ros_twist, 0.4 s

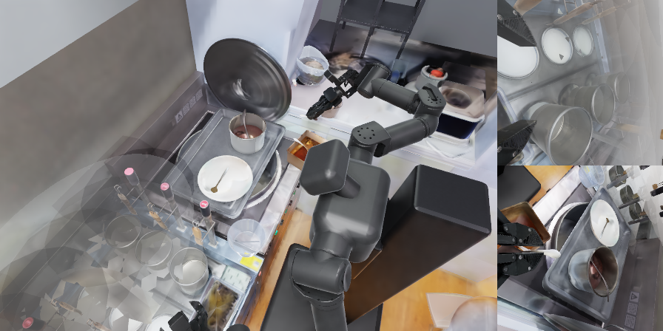R 247 -531 245, 54 50 -67, 61 -79 -10, 11. L 368 443 131, 75 -29 -59, -36 -93 -1, 108. Camera 68 511 1187, 26 -55 -80, -90 -43 0

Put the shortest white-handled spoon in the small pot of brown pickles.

right_twist: {linear: {x: -0.209, y: -0.141, z: 0.064}, angular: {x: -0.03, y: -0.11, z: -0.57}}
right_gripper: {position: 0.000}
left_twist: {linear: {x: 0.000, y: 0.000, z: 0.000}, angular: {x: 0.00, y: 0.00, z: 0.00}}
left_gripper: {position: 0.108}
